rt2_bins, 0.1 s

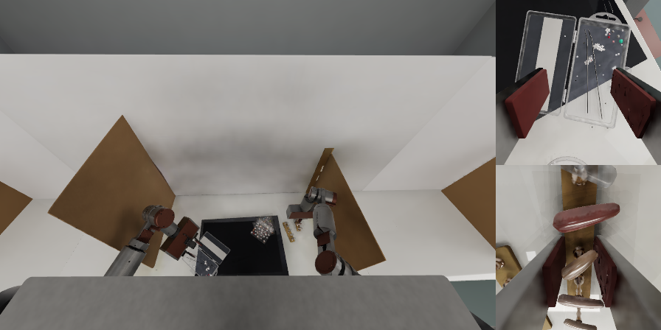R 466 -307 18, 0 0 -100, 3 -100 0, 21. L 287 228 108, -18 -39 -90, -90 44 -1, 50. Base. Camera 63 -3 970, 66 -1 -75, -1 -100 1

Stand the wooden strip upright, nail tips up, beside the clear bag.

0 127 127 128 127 128 128 120 128 128 128 128 128 128 101 128 128 128
